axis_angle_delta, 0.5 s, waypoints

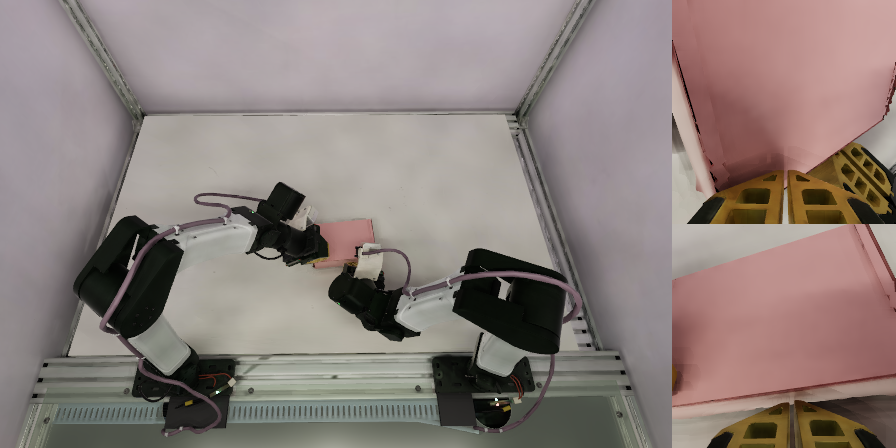R 238 -46 26, 81 19 -56, 4 -96 -27, 0. L 255 19 52, 3 -64 -77, 4 -77 64, 0. Camera -112 -3 852, 49 -1 -87, -1 -100 0

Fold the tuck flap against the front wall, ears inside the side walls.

right position: -0.1 -0.1 -0.2; rotation: -0.46 0.87 0.20 0.5
left position: -0.1 0.1 0.0; rotation: 0.71 0.67 0.22 1.0
